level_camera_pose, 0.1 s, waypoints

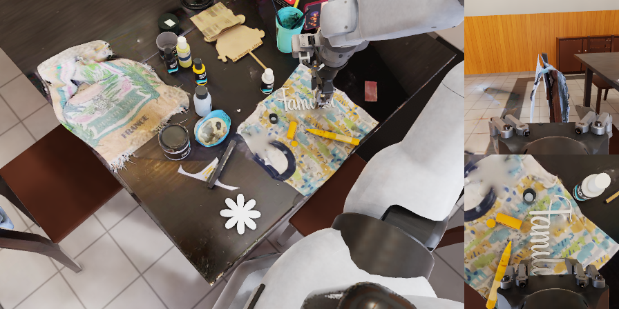R 217 819 491, 1 100 4, -7 -4 100, 55. L -510 696 -62, -65 25 72, 74 0 67, 90. Camera 876, 0 93 37, 100 0 0
R554705373501600504493496600055 L373674235435525572574500567090

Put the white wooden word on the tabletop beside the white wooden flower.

R536701372503600509460493591043
